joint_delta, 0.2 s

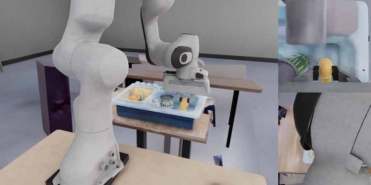R joints -17 13 -8 -146 2 159 18, 406 -200 83, -1 -2 -100, 0 -100 2, 25. Camera -474 -352 467, 85 36 -37, 39 -92 -1

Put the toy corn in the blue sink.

R486543516522531522476496
